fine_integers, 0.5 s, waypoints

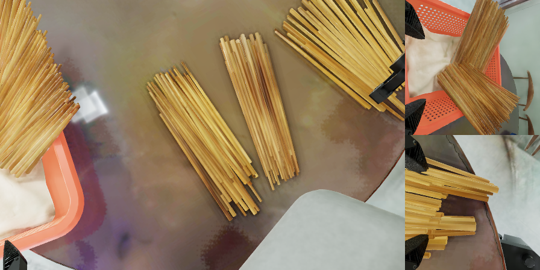R 247 -478 4, 2 1 -100, -21 98 0, 92. L 373 345 203, 79 -20 -59, -26 -97 -2, 92. Camera 192 33 989, 17 -11 -98, -54 -84 0
24736,-47816,387,-3360,30982,63,9240,37270,34455,20271,26855,-3667,13772,9240

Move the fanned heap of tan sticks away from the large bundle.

26816,-46296,428,-2648,30987,73,9229,37270,34455,20271,26855,-3667,13772,9240
